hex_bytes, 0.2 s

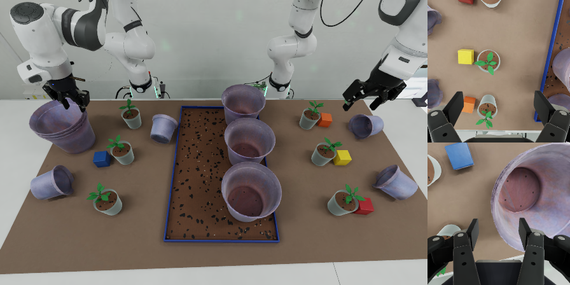R -507 570 562, -17 98 3, -98 -18 10, 55. L 462 462 468, -3 100 1, -100 -3 -7, 88. Camera 802, 2 81 58, 100 -2 0

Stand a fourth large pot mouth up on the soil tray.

80D8048687FB80E82E61C800800800800800800000
